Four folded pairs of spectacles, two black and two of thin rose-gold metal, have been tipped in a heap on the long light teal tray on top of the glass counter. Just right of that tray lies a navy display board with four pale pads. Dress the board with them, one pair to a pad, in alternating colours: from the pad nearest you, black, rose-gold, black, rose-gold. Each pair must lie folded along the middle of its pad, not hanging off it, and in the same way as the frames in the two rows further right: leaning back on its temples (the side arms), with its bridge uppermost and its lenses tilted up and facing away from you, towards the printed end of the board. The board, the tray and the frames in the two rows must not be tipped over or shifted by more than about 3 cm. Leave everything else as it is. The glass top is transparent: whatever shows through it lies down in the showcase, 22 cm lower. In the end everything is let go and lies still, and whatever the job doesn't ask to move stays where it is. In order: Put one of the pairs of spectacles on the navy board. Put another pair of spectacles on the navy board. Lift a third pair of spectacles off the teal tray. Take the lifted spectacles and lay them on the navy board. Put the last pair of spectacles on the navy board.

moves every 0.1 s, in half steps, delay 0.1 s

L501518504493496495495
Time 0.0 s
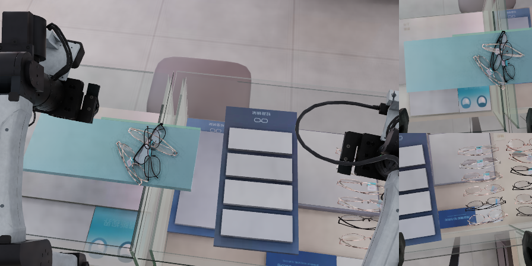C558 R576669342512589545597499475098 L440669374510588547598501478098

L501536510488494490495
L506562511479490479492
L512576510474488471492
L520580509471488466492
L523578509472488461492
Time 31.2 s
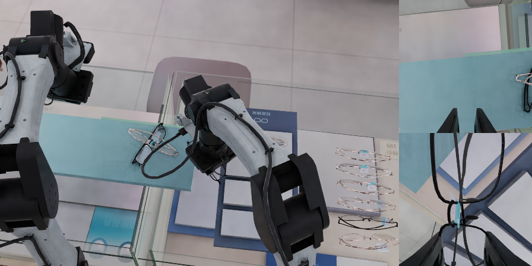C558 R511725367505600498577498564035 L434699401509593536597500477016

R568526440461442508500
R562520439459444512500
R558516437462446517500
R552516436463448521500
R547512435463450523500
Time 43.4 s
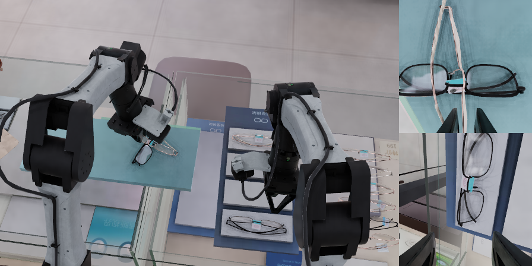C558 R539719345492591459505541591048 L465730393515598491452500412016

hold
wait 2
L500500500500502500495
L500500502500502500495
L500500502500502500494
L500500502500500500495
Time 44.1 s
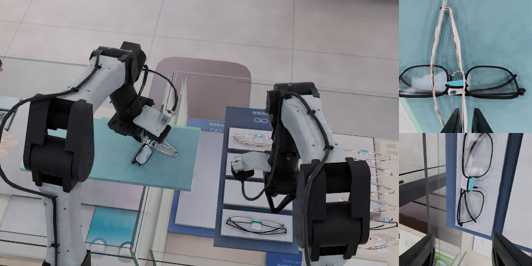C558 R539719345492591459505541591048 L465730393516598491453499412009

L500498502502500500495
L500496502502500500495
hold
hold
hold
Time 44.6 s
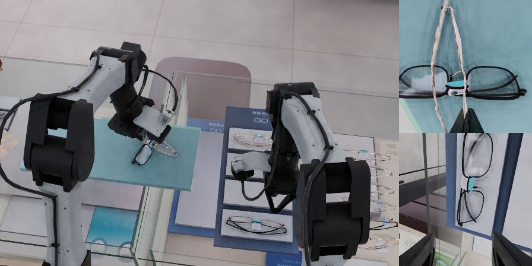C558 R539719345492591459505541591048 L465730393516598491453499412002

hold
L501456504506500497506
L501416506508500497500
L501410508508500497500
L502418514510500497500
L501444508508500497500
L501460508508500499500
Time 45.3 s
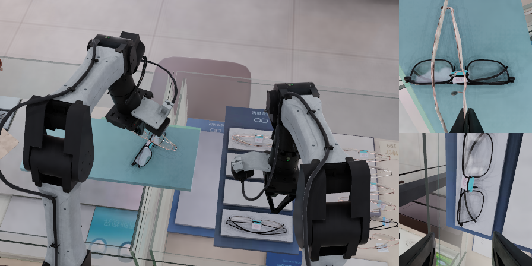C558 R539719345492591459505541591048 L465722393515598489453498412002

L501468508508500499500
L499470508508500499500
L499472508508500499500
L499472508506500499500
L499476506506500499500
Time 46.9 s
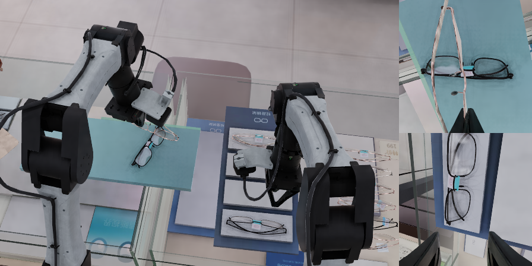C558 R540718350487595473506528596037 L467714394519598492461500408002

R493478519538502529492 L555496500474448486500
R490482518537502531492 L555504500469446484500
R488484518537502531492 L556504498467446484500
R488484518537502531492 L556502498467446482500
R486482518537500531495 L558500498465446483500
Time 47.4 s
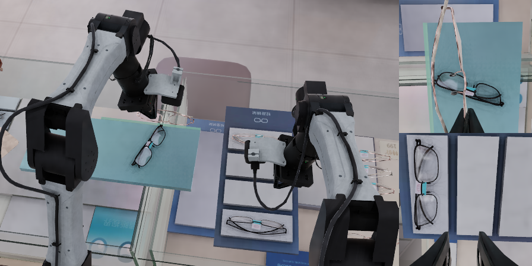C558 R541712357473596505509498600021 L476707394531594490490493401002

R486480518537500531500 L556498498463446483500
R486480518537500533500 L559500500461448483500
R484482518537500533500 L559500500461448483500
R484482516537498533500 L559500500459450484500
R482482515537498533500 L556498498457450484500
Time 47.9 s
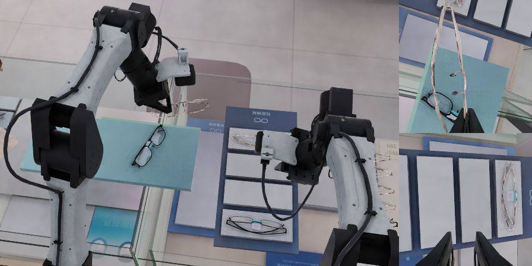C558 R541707364459584534515469594020 L484702394544589487519477405002

R484480514537498533500 L558498498457450482500
R484480514537500533500 L558498496455452482500
R484480514537500535500 L558496496453454482500
R484482512533500536500 L559494500453454482500
R483484508531500536500 L557496500451454483500
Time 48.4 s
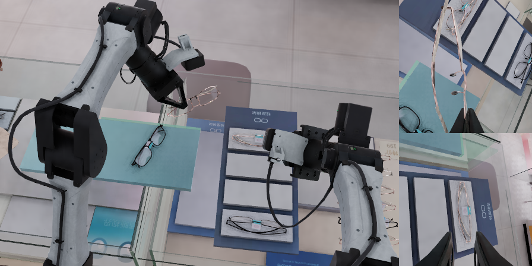C558 R541701372449561561522441578020 L493696393557580485541455420002

R483486508530500538500 L556492498451456483500
R485488506528502539500 L557486500453456482500
R486490504526500539500 L557484500453458482500
R486494504524500539500 L556482498451460483500
R488496504522500539500 L554480494449460483500
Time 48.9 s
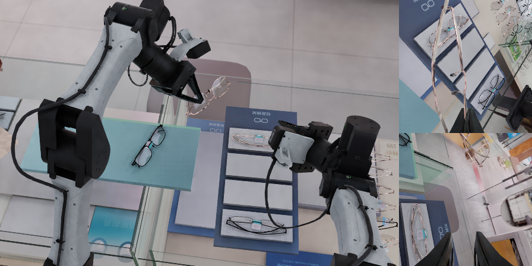C558 R541692378443526578533421551020 L502691393569570484553435446002

R491508507516500540500 L554478494447462483500
R493524511510500541500 L551478489445462486500
R496528515510500541500 L549476487445464486500
R489528522501500536500 L544478484446466487500
R486532528490500532500 L538480483450472489500
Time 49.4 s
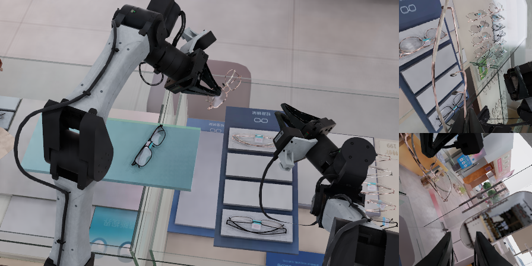C558 R541686383441492580547416527020 L511686394579559485556420477002

R482522531491500523500 L532484483454476490500
R491516525492502515500 L522494485465484493500
R496508527493504511500 L520496485467486495500
R495504525497504507500 L522496487469486494500
R493508525497504505500 L522494487471486494500
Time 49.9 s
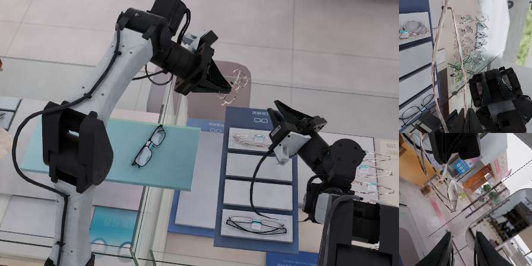C558 R537687387441490580554421529020 L516682393584553485553415498002

R493512523495504505500 L520494483471488494500
R495512519494504503500 L516496484473490496500
R498512516494504503500 L516498486475492495500
R500510512 L518500487475492495500
R501510510 L516502488477492497500
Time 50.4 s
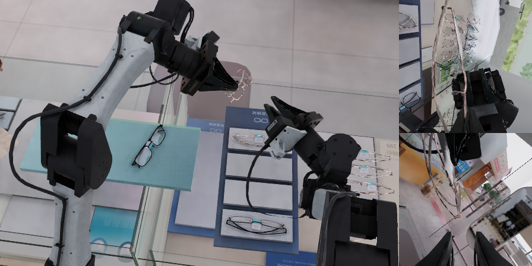C558 R536687389442490581555422530020 L519680393586549486550414511002

R501510510 L510506488482496499500
R501510508 L507506489486498498500
R501510508 L505508491492500499500
R499510508 L505508491492500499500
R501508506 L505510491494502499500
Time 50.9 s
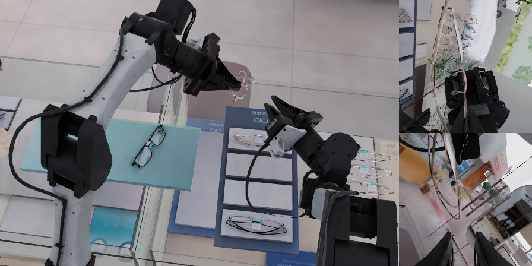C558 R536688389442491581555422530020 L520679392587548486550415518002

L505508491
L503504495
hold
hold
hold
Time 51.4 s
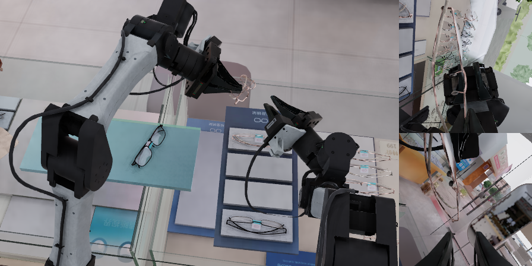C558 R536689390443491581556423531020 L520680391587547484549415519002

hold
R493498505
R484498512
R473496524
R470500531500498500500
R476502530
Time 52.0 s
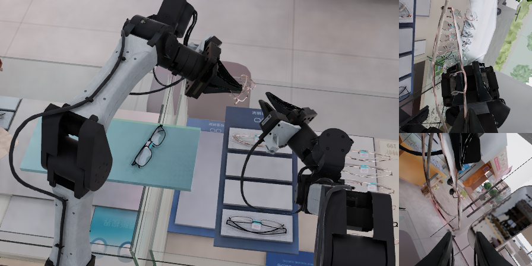C558 R532688393441490580555423531020 L520680391587547484549415519002

R482504527
R485502522
R487500520
R490502516
R492504513
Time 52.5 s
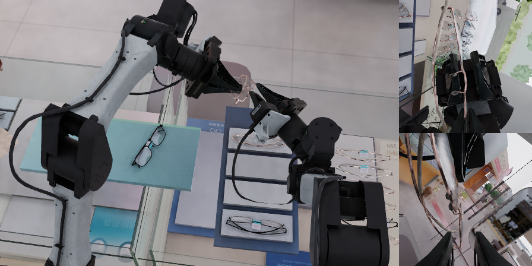C558 R529688398441490580556423531020 L520680391587547484549415519002

R492504513
R490504516498502498500
R492502513
R495504509
R499504504
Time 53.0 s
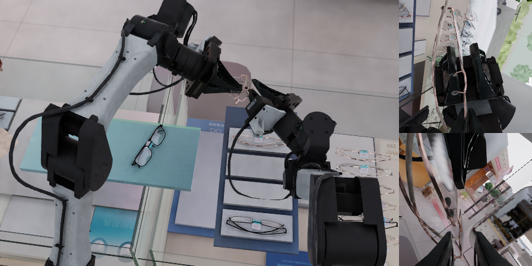C558 R527687400442490581556424531020 L520680391587547484549415519002

R498506502
R498504502
R498504500
hold
hold
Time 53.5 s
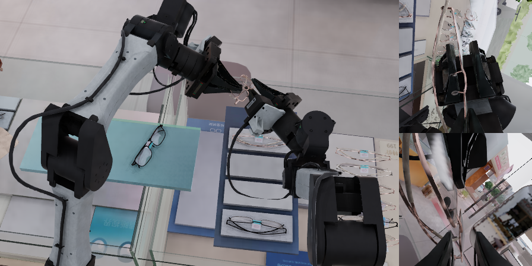C558 R527688400442491581556424532020 L520680391587547484549415519002

hold
R500502500500500500495
R500502500500498500495
R500500500500498500493
R500500500500500500494
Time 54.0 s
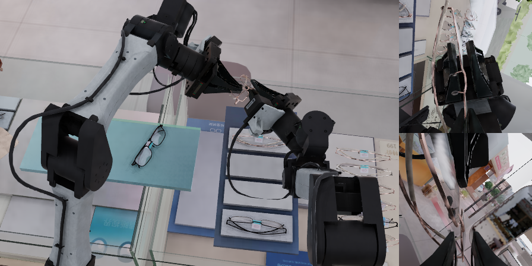C558 R527688400442491581556423532013 L520680391587547484549415519002

R500498500500500500495
R500498500500500500495
R500498500500500500495
hold
hold
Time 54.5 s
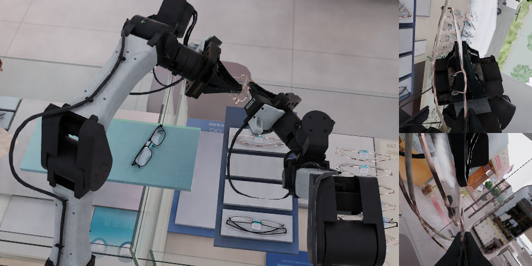C558 R527688400442491581556423531002 L520680391587547484549415519002

hold
R500498498500498500506
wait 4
L500500500500500500514
L500500500500500500514
L500500500500500500508
hold
hold
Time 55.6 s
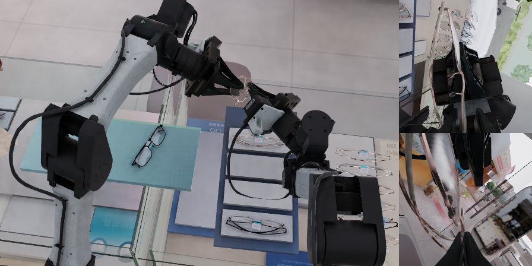C558 R526689400441492580555423533002 L520680391587547484549415519015

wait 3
L487496506
L473492512498498498500
L452486519500498498500
L433484524
R503498492499504496500 L422506531510502501500
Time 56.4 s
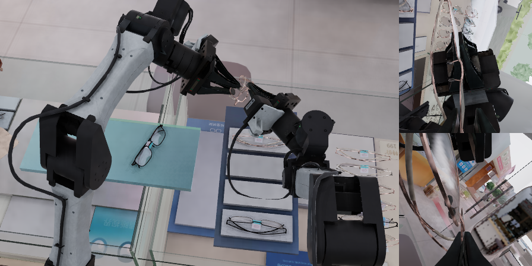C558 R526688400441492580555423533002 L515677391586547482550416521015

R503500481497506492500 L424528531519508503500
R505500477497508490500 L435542527521512503500
R508510471492512487500 L439554527523514505500
R510528470485514482500 L435562525525514507500
R512536468483516478500 L431568524525516509500
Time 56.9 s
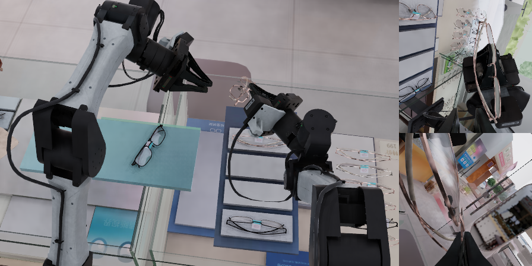C558 R527688397444499583553423535002 L502683394585550482552416511015

R509526475491512481500 L442560518520512509500
R509526475491514481500 L440570517518512510500
R508538471485514480500 L434574515516514512500
R507542467481516476500 L423584515514514514500
R509528475489512481500 L439572513512510512500
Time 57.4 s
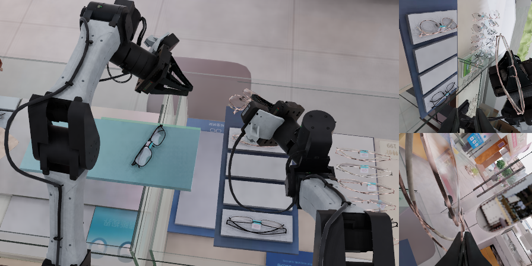C558 R529691393450514586547421540002 L491691398581555482556417495015

R509528475489514479500 L439572509512512512500
R512540470483514478500 L434572507512514512500
R511542466481516476500 L423584511514514512500
R510530474489512481500 L438574507508510511500
R511528476489512479500 L438572505508512513500
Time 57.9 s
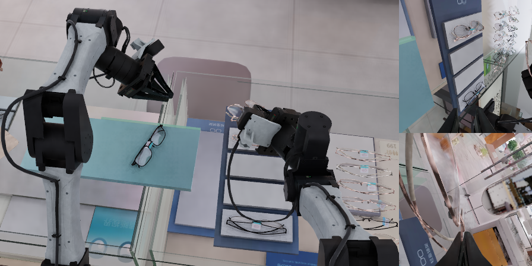C558 R530693389459525588541419543002 L481702401577561483559421482015

R512534474485514478500 L436572507512514512500
R512530472484516476500 L423582511514514512500
R511518480491512481500 L436572505508510511500
R513518480489514479500 L436574503508512513500
R515522476485516478500 L436576503510514513500
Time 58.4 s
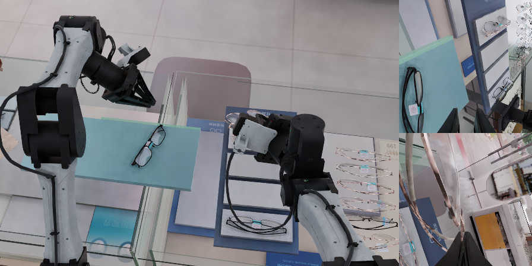C558 R532698384469539587536420549002 L471711404573566484560426470015

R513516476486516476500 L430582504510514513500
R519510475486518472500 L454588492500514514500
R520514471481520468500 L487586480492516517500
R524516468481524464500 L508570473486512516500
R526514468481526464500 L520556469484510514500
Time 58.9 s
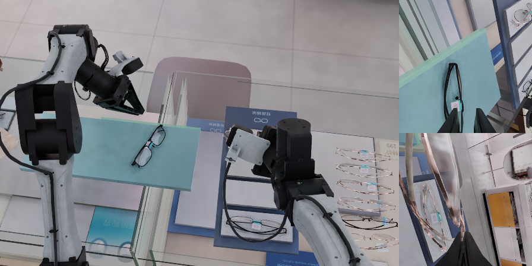C558 R532704377484558580529425560002 L465722405567572482562432461015

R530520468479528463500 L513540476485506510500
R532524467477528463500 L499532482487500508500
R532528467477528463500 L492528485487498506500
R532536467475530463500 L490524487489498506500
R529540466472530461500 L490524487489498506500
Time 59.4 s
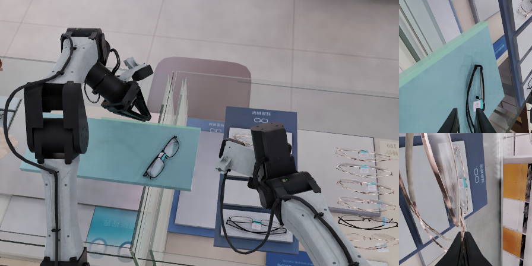C558 R535710368509573567520432571002 L468724403565573478562433459015

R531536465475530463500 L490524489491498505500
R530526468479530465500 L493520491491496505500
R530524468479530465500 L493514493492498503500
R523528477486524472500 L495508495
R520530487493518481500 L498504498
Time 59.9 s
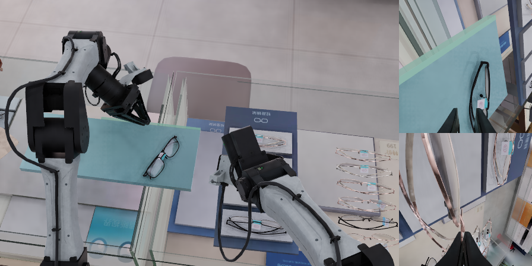C558 R539718360535580548517444581002 L468727402563573475564433462015

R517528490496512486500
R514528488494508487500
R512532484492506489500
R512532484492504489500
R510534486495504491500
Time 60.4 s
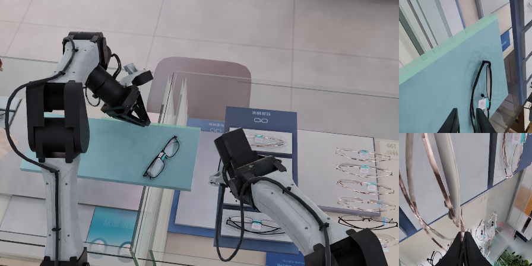C558 R540720360540579546519443580002 L467727402563573475564432463015

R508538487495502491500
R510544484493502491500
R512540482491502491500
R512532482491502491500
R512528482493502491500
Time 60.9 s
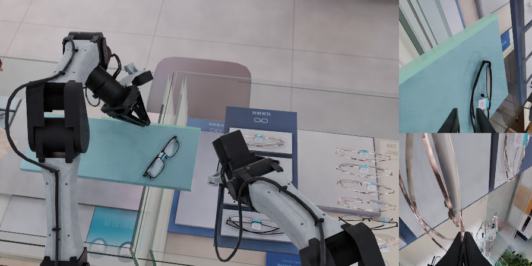C558 R539722361540578547519442580002 L467727402563573475564432463015

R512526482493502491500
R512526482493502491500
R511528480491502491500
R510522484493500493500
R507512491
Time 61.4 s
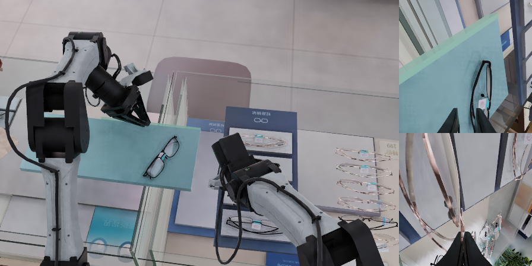C558 R540725359543579545518444581002 L467727402563573475564432463015

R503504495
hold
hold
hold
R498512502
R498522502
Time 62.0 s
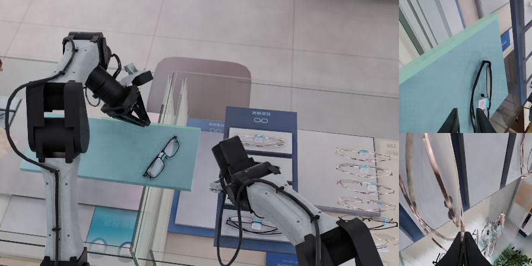C558 R541726359543578545518444581002 L467727402563573475564432463015

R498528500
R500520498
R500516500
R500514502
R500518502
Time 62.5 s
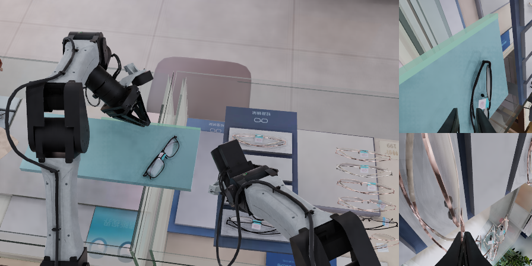C558 R540730360543578545518444581002 L467727402563573475564432463015

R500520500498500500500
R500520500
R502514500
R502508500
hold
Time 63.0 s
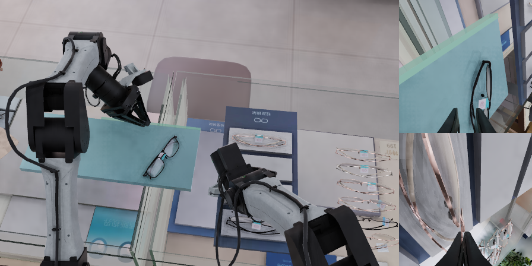C558 R540733360543578545518444581002 L467727402563573475564432463015

hold
hold
R500502500498500500515 L478482505507494505500
R500502500498500500515 L459464508513488508500
R494482501502500502509 L435448509521484517500
R488462504505500503500 L417438510528480524500
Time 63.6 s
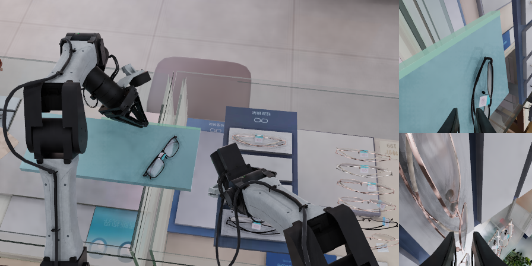C558 R540733360544578544517445581016 L464725402563575479566435463015

R487456506507500505500 L430450506521484523500
R477438509513500506500 L430458502518484526500
R473430506515502508500 L424466503518484528500
R475434506515502508500 L430468502516484526500
R477426509515504508500 L424460503518482528500
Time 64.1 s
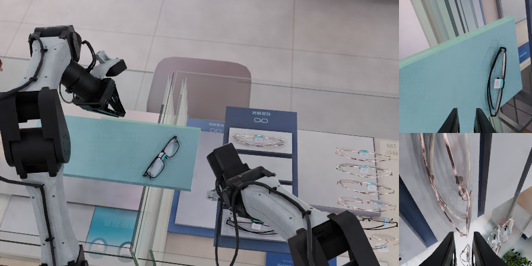C558 R539729356544579542516447583016 L450716402553585497578450462015

R481416507513504506500 L419456501520482529500
R481418511515502508500 L427462500516484526500
R471430520513496504514 L421460501518482528500
R463446523504488499514 L417460502520482529500
R463458523502486498506 L427464500516482526500
